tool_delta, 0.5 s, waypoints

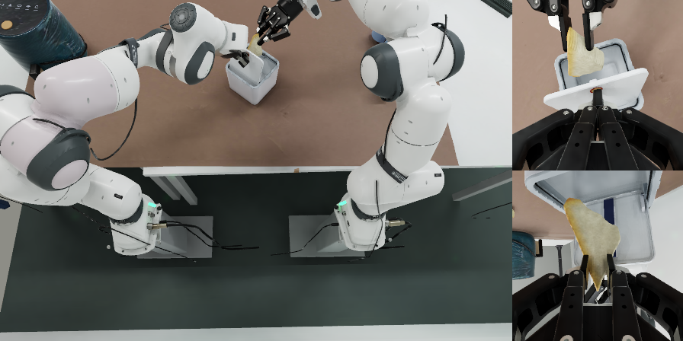R 10 903 740, -71 48 -52, 55 -8 -83, 23. L -36 905 680, 37 86 35, 57 9 -81, 0. Camera 1122, 0 95 31, 100 0 0

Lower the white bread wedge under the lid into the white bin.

R554502554493538498477 L499500499501500500500
